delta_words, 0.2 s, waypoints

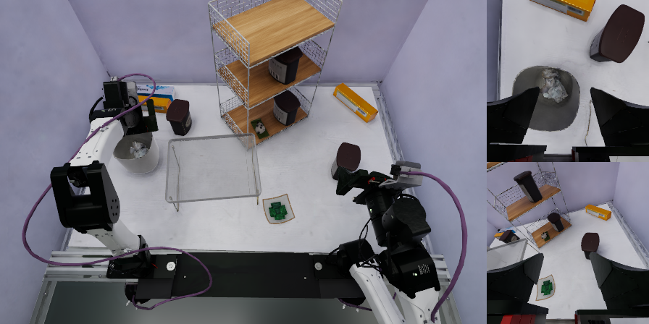R 283 653 337, -2 9 100, 96 27 -1, 91. L -359 785 579, -9 76 64, 99 -1 15, 91. Camera 940, -1 87 49, 100 2 0

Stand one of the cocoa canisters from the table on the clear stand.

R right 0 tipaway 0 L right 30 up 26 away 25 tipaway 7 cw 9 tipleft 2 open 1
